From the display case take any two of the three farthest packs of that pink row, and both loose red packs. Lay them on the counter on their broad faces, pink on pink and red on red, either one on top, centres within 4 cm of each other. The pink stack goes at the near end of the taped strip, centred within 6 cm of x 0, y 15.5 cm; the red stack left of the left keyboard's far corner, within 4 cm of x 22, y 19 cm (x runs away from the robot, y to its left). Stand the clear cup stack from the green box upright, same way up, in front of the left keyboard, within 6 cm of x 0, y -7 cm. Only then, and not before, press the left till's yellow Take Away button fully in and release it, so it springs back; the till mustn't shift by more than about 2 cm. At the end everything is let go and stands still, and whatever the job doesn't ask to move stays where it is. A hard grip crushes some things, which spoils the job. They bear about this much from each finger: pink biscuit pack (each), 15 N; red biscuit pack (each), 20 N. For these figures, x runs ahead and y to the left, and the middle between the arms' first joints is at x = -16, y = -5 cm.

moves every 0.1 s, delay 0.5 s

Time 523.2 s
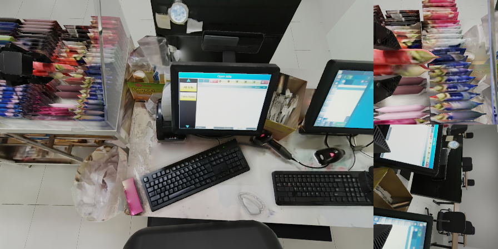C570 R617627275467528590594501534103e583631155 L392637344519585549489552415039e373582227

L503493491516507496500
L501493491516506497500
L502492491516506497500
L502492492516507496500
L502492492516507496500
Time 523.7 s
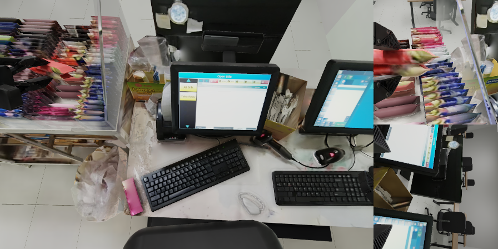C570 R617627275467528590594501534103e583631155 L395632341533564570484577438039e371582213

L502493493516506497500
L504492493516507497500
L505492492516507496500
L505492493516507496500
L506493493516507496500
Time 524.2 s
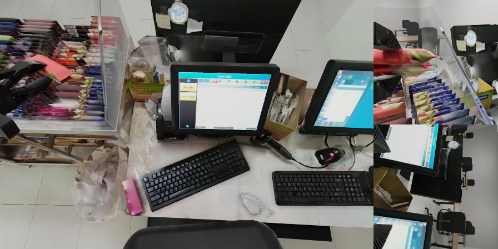C570 R617627275467528590594501534103e583631155 L398627337547537580484593467039e371582208

L506492494516507496500
L506493494516508497500
L503496498509504499500
hold
hold
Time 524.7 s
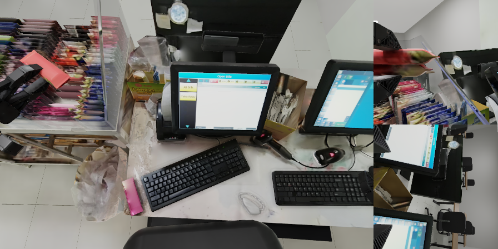C570 R617627275467528590594501534103e583631155 L400622334557510581488599496039e371584209

hold
hold
L537511488498511497500e501502509
L612534450491534489500e503509527
L596530456491529491500e503508523
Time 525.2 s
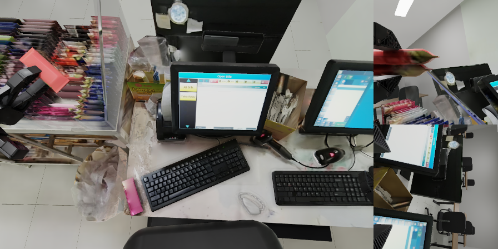C570 R617627275467528590594501534103e583631155 L402620331565492576494598516039e371586215

L602529434488533487500e505513526
L589519428489532486500e506514524
L558514452491521491500e504510516
L511503490497504498500
hold
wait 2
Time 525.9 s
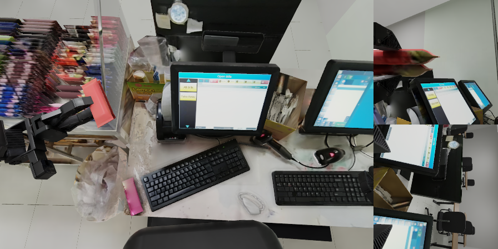C570 R617627275467528590594501534103e583631155 L443631308591487540514599501039e372589223

hold
L501511503499499501500e501503505
L504543509496498506500e506510518
L508584514493499513500e514520534
L511615511492501519500e522528546
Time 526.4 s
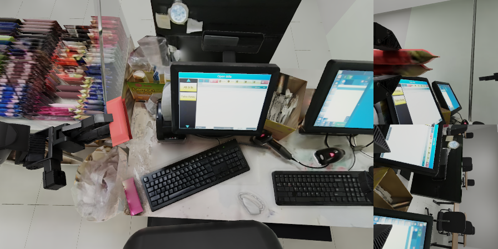C570 R617627275467528590594501534103e583631155 L452633300594484531518598494039e374592228

L509632501493504525500e530531550
L504632490495508528500e535530548
L497613489499510528500e536526542
L494585491501511524500e532520532
L496549494502508515500e521513520
L499519499501504506500e510506508
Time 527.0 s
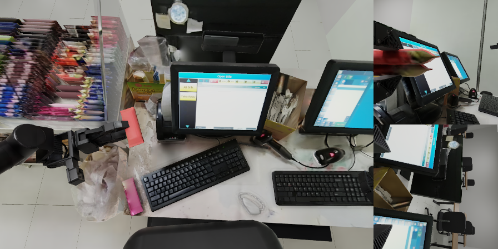C570 R617627275467528590594501534103e583631155 L454670306594507534497599487039e380599240

L500505499
hold
hold
hold
hold
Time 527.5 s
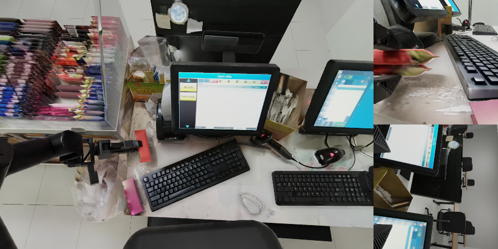C570 R617627275467528590594501534103e583631155 L452713302588542522459591490039e393609256

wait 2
L500506500
L500512500501500499500
L501509499
L500507498499500505500
L497506499498500510500
L495505499497500511507
L492504498497500511507
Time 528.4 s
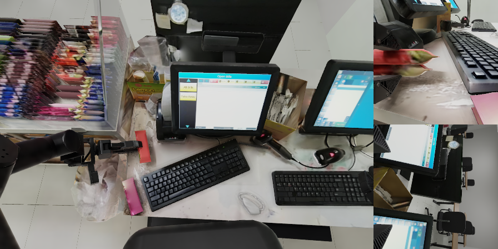C570 R617627275467528590594501534103e583631155 L451715303588543521458590490039e394610256

L488503497498500509505
L486503496498500506500
L487502495499500504508
L488500495500500502507
L487500496500500501505
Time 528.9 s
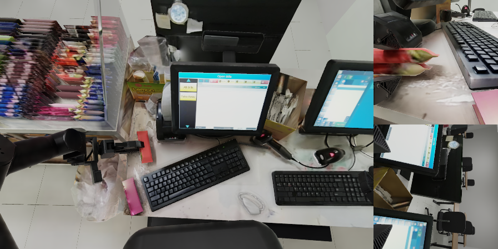C570 R617627275467528590594501534103e583631155 L452717303583552520449585489044e394608257

L488499497
L485483497499498501500
L481467496499497502500
L488470501498493507500
L498481504496490511500
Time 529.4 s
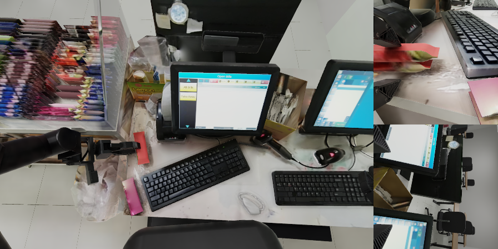C570 R617627275467528590594501534103e583631155 L447718301579559519443581487053e390604255

L507483503496489511500
L507484505496489511500
L507484503496489511500
L507485504496489512500
L508486502495488511500
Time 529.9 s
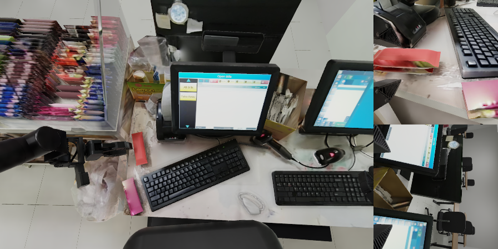C570 R617627275467528590594501534103e583631155 L440711299571567520436574479054e383596247

L509487502495489511500
L509488500495490511500
L510487501495490511500
L510488500495490512500
L511488500495490512500
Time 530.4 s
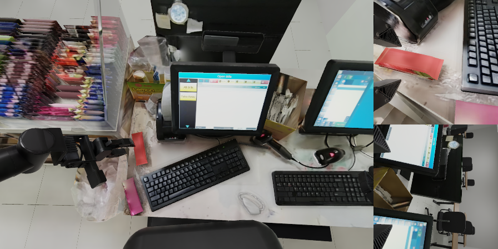C570 R617627275467528590594501534103e583631155 L442706299548584525427554459054e377590238

L512489499495490512500
L512489499495491512500
L512490497494491511500
L511491498494491512500
L509495499497496507500
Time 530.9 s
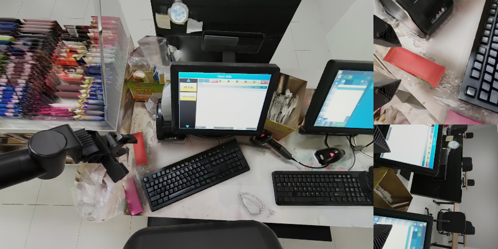C570 R617627275467528590594501534103e583631155 L444701299521595524427531439054e378588240

L509499498
L501501497
hold
hold
hold
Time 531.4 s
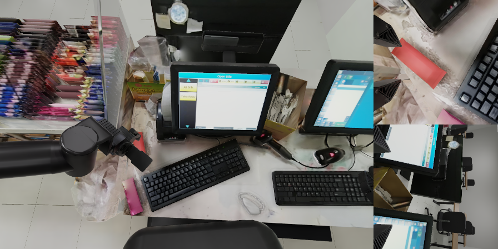C570 R617627275467528590594501534103e583631155 L447696299496599516436510424054e386588254

L500500504500498499500e501500501
L501498517502495498500e503501504
L504493536505491497500e507502509
L507489551506486495500e511503513
L510484564508482492500e514504516
L513479573509478490500e517505518
L515474575508475487500e520507519
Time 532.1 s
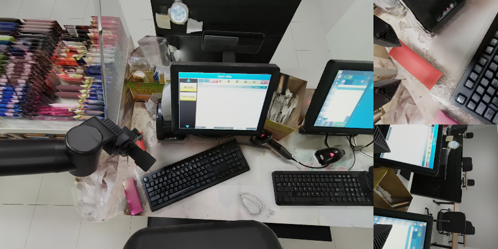C570 R617627275467528590594501534103e583631155 L448696300496599516437510423054e388588257

L518470574507473484500e521508519
L518468570506471482500e523509518
L520469562504471481500e524509518
L520472552500471479500e524510516
L520476541497472478500e523511514
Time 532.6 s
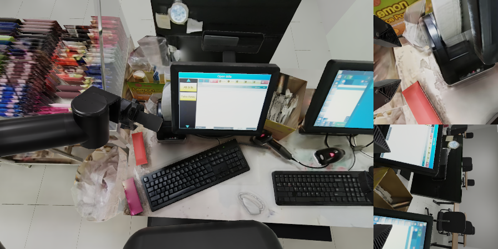C570 R617627275467528590594501534103e583631155 L453689328502596526466525409054e394590263

L519481531495474479500e522511511
L519487521494477480500e520510509
L519491513493480482500e517509507
L516495507492484485500e514508506
L514497504493489488500e511506504
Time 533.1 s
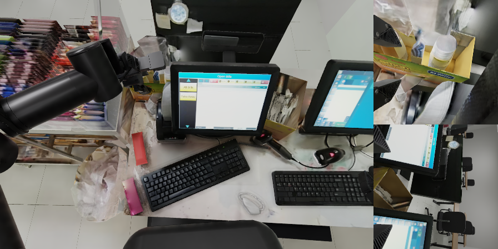C570 R617627275467528590594501534103e583631155 L462674359518592535526530408054e405594272

L508499502496494493500e506504502
L502500501499497497500e501502500
hold
hold
L499499501
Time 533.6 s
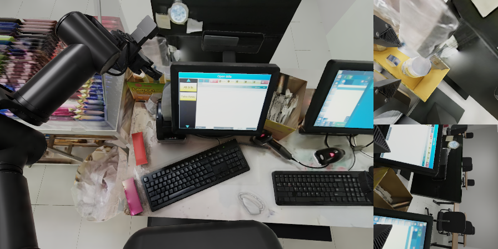C570 R617627275467528590594501534103e583631155 L471668366534588533563505422054e414598276

L499499501
hold
hold
hold
hold
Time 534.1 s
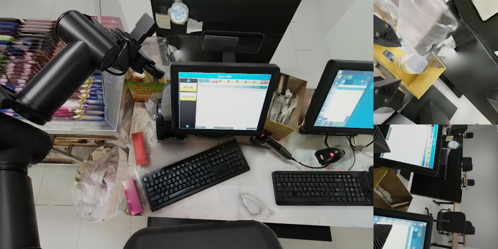C570 R617627275467528590594501534103e583631155 L473668366537587532566500425054e416599276

L505505505e506501503
L515516513501501499500e519505507
L524525516e530508510
L522524510500502499500e527508508
L513513503e514504504
L503504500
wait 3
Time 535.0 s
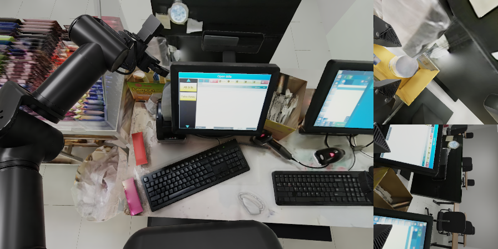C570 R617627275467528590594501534103e583631155 L478674372538586534566501425054e422601278

L503502500499501501500
L503504501
L505506502
L504508503
L504510503
L504511502
L504511502
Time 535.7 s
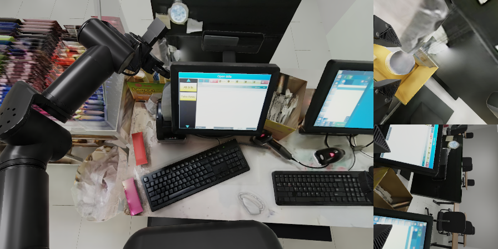C570 R617627275467528590594501534103e583631155 L481677372538587532565500424054e426602279

L504511502
L503507500499500500494
L502503499499500500494
L500501499500500500488
L500501500500500500490
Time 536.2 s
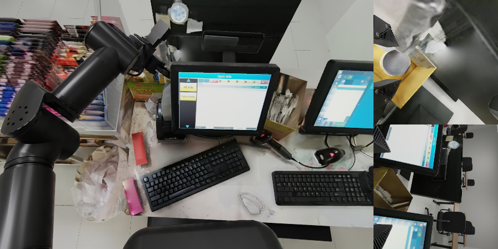C570 R617627275467528590594501534103e583631155 L482680374538587533565500424054e429602280

L499501500500500500493
L499501500500500500494
L499501500500500500494
L499495499500500500504
L499489499
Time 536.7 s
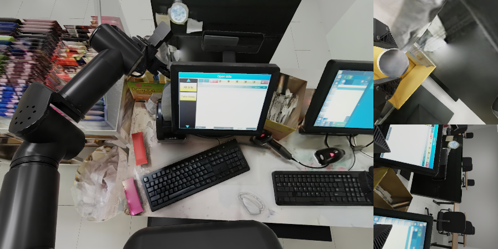C570 R617627275467528590594501534103e583631155 L484683374538587532565500424047e432603280

L500478500
L501469502
L501463503
L500460503
L500453503
L500448503
L502445504
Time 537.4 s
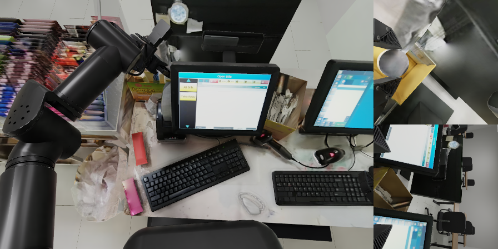C570 R617627275467528590594501534103e583631155 L484678373538587531564499424047e430601280

L502445504
L501444501503501499500
L502442498504502499500
L497441492506503498500
L496439488509504498500
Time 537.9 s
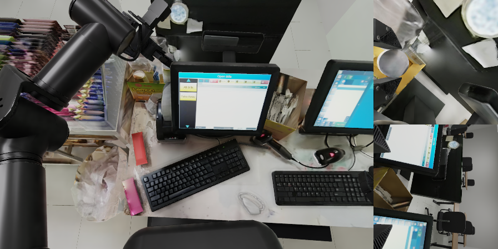C570 R617627275467528590594501534103e583631155 L483661373538587531565499424047e427593281

L492439487510504498500
L493440485510505497500e470478485
L494463492506503498500e481483490
L494484501503500500500
L499498501
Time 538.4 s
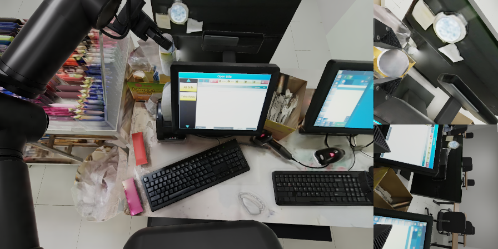C570 R617627275467528590594501534103e583631155 L483632370540585534562502422047e422581281

hold
L501498500
L501498500
hold
hold
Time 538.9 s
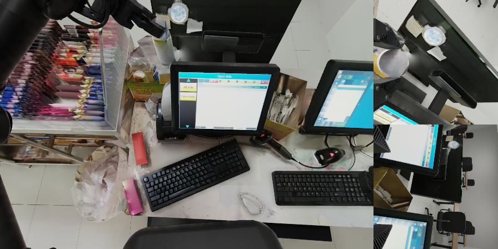C570 R617627275467528590594501534103e583631155 L481615366544580541559508419047e412575276

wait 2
L499498499501501501500e498499499
L496495496502502502500e493496496
L490493491504503504500e486492491
L483491485506504506500e478489485
L478491480507505508500e472487480
L475494473506506509500e469485475
L474500465505507509500e466486469
L474507457504508508500e464488464
L475514448502508507500e463492459
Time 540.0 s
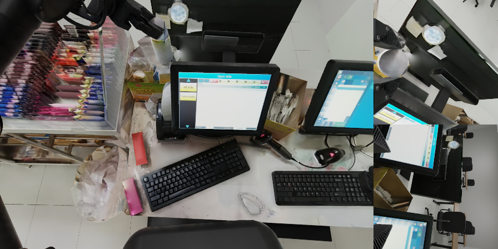C570 R617627275467528590594501534103e583631155 L479613363543580542555513417047e408573274

L478520441500507505500e465496456
L484524436498508503500e468500454
L490527431497508501500e471505454
L498527428496508499500e475510455
L504525430496508498500e479513458
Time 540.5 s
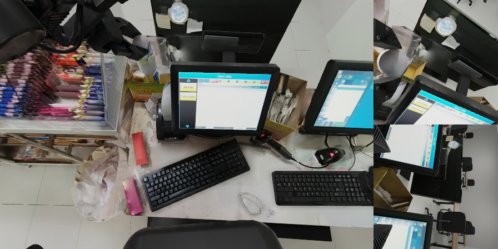C570 R617627275467528590594501534103e583631155 L469614345538582543540527412047e393567260

L510522434496507496500e484515463
L513518441496507495500e487516467
L513514450497506495500e491515474
L512510462497504496500e494511481
L508505478499502498500e497506490
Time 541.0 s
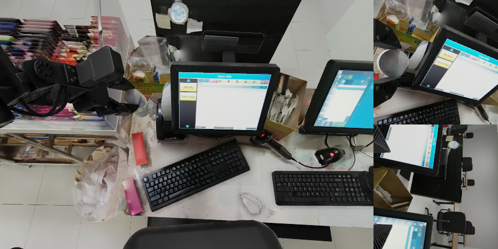C570 R617627275467528590594501534103e583631155 L465627310542585532525523406047e378568240

L503501493e499503496
hold
hold
hold
hold
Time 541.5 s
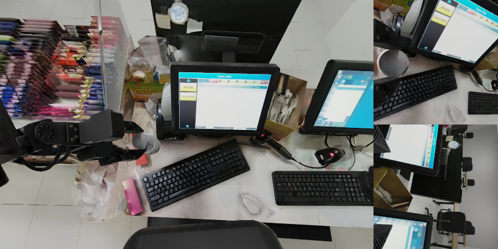C570 R617627275467528590594501534103e583631155 L470635285550584522517515403047e373575226

hold
L502502499500501500500e500500501
L511504497500503500500e502496508
L523508494500506499500e506490519
L534513490499508498500e510485529
L541518485498509498500e515482537
L546522479497509498500e521481545
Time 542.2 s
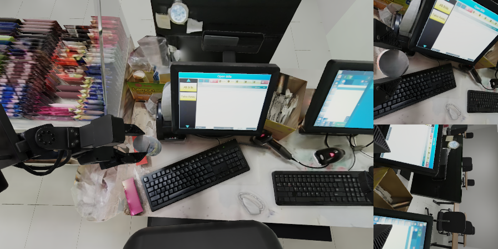C570 R617627275467528590594501534103e583631155 L471635284551583522516515403047e373575227

L549527471496508498500e527481549
L548530465495507498500e534483552
L545533460493506498500e540487553
L540535458492504499500e546491552
L533537457492501501500e551495549
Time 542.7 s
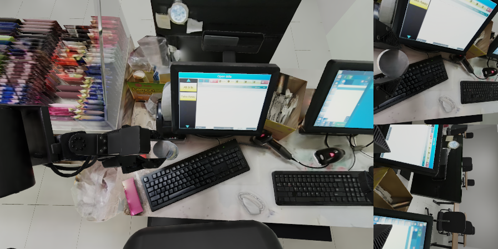C570 R617627275467528590594501534103e583631155 L486640280556581516507515401047e378569238

L525538457493499503500e554499545
L516538460494498504500e555502538
L509536464495497505500e554505532
L502534469496496507500e551507526
L499530474497497507500e546509520
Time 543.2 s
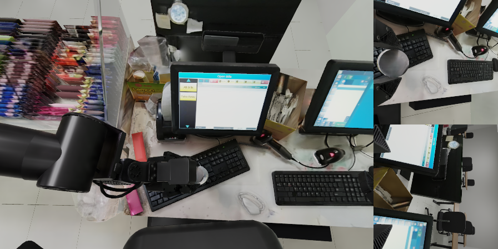C570 R617627275467528590594501534103e583631155 L510654263561579506501507400047e397563262

L497525480499498506500e538508514
L496519486500498505500e529507509
L497512491499499503500e518504505
L499505496e507502502
hold
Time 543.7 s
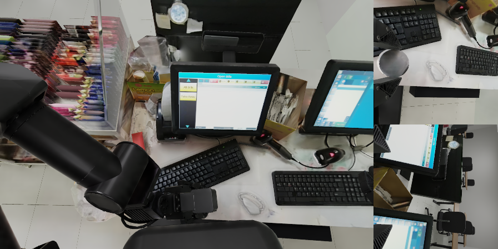C570 R617627275467528590594501534103e583631155 L516671247555584504508500400047e422564279

hold
hold
hold
L500506500
L500511500
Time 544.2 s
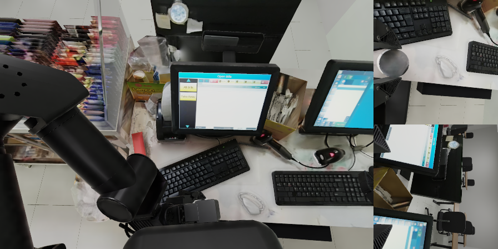C570 R617627275467528590594501534103e583631155 L514677242550586505511500401047e432566282

L500513499
L500513499e492524502
L500512499e489524501
L501510499
L501505500500499500515
L499503500500499500515
L499487500500500500512e490496497
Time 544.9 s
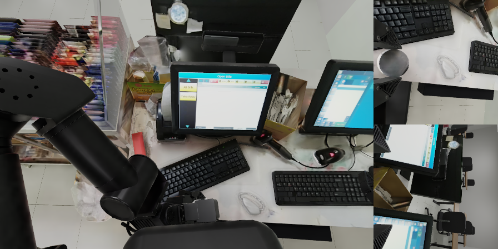C570 R617627275467528590594501534103e583631155 L514681242550587505510500401047e433570283

L499472500500500500505e487483495
L502474504496496501488
L501486505492493503488
L502491508491492504488
L502492508491491504488
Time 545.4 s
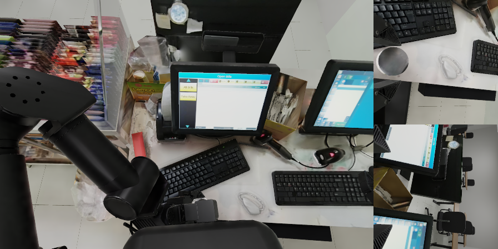C570 R617627275467528590594501534103e583631155 L514684242550587505511499401059e430575283

L502492508491491504488e495492497
L501492506490491504488
L502491507490491504488
L502491508490492504488
L502494507495495502488
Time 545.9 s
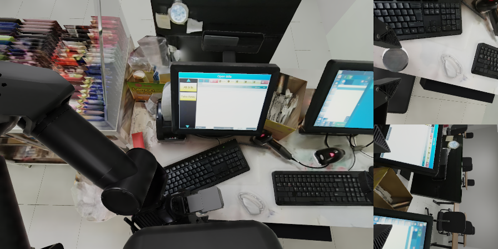C570 R617627275467528590594501534103e583631155 L514676242544590498522487403048e427568281

L502497505500498500488
L500499501501500500488
L500499501501500500488
L500499501500500499489
L501499501500500499491
